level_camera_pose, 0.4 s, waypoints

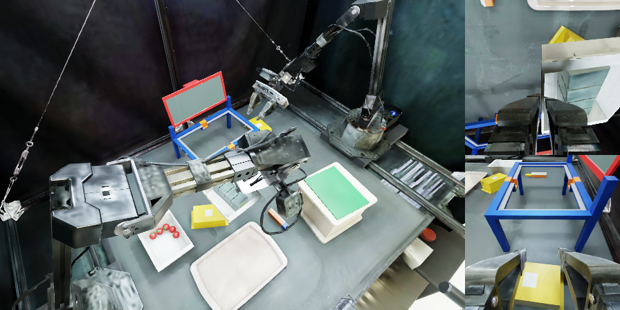R 77 599 708, -66 47 -58, -66 0 75, 40. L 28 516 361, -40 87 28, -77 -15 -63, 2. Camera 681, 0 76 65, 100 0 0
R519650427434547442434500575040 L507629340460587528423485437002

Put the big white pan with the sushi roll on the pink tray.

L510645309459587528422482440000
